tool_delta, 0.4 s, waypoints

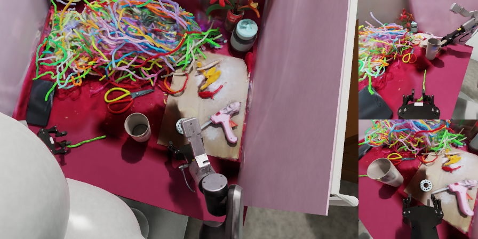R 14 887 166, -28 72 63, 94 8 33, 69. L -355 893 175, 68 64 36, 46 2 -89, 26. Camera 934, 0 97 26, 100 0 0

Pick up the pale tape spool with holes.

R518525520494491493500 L483512495495495501499
